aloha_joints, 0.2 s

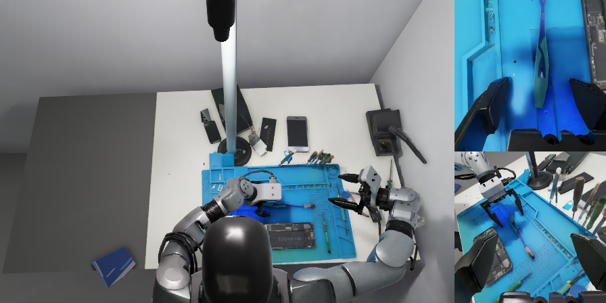R joints -40 -76 43 50 71 -8 91, 270 -281 142, 36 82 -45, 82 -51 -27, 82. L joints -62 7 -50 25 0 41 -54, 263 -103 14, -6 -60 -80, -100 7 2, 69. Camera -3 25 1028, 40 0 -92, -1 -100 0
[-1.088, 0.127, -0.879, 0.435, 0.005, 0.721, -0.947, 0.85, -0.699, -1.323, 0.745, 0.870, 1.241, -0.148, 1.595, 1.00]

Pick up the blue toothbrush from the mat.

[-1.103, 0.120, -0.876, 0.436, 0.003, 0.716, -0.954, 0.80, -0.699, -1.324, 0.745, 0.871, 1.241, -0.148, 1.595, 1.00]
